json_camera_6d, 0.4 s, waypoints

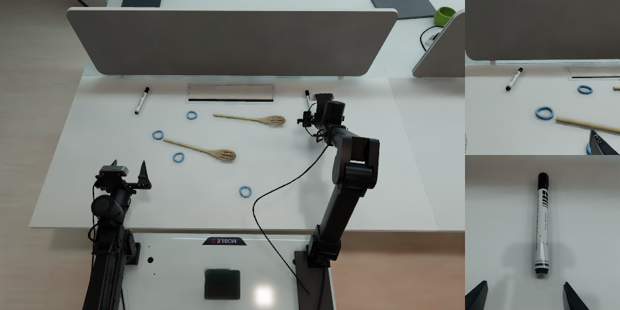R 323 -157 1113, -4 -39 92, 100 -3 3, 52. L -329 30 900, 4 -84 54, 100 2 -5, 88. Camera 966, 0 -48 -88
{"right": {"position": [0.323, -0.157, 1.113], "rotation": [-0.018, -0.922, -0.386, 0.999, -0.030, 0.025], "gripper": 0.052}, "left": {"position": [-0.329, 0.030, 0.900], "rotation": [-0.031, -0.537, -0.843, 0.999, 0.020, -0.050], "gripper": 0.088}}

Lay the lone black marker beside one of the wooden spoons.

{"right": {"position": [0.328, -0.168, 1.123], "rotation": [-0.026, -0.952, -0.304, 0.999, -0.034, 0.020], "gripper": 0.045}, "left": {"position": [-0.329, 0.030, 0.900], "rotation": [-0.031, -0.537, -0.843, 0.999, 0.020, -0.050], "gripper": 0.088}}
